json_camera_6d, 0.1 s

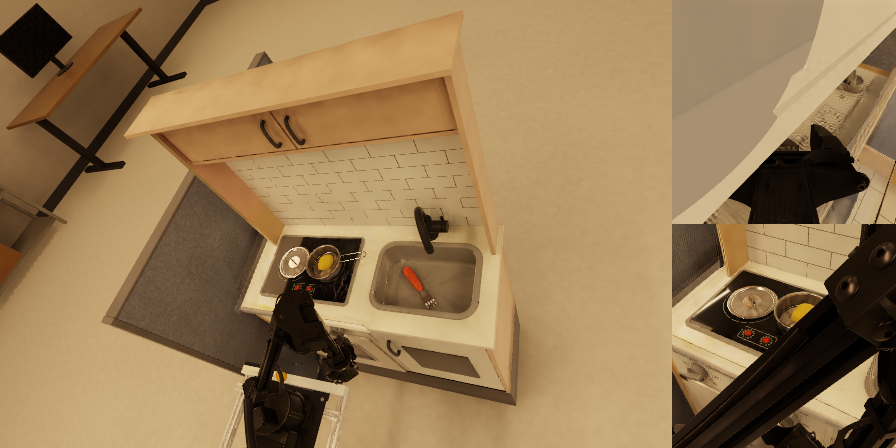R -7 296 940, -20 -9 98, -89 -41 -21, 54. Camera 844, -43 -53 -73
{"arm": {"position": [-0.007, 0.296, 0.940], "rotation": [-0.418, 0.908, -0.005, -0.887, -0.409, -0.215], "gripper": 0.054}}

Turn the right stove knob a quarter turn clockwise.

{"arm": {"position": [-0.023, 0.295, 0.932], "rotation": [-0.341, 0.940, 0.006, -0.938, -0.340, -0.069], "gripper": 0.055}}
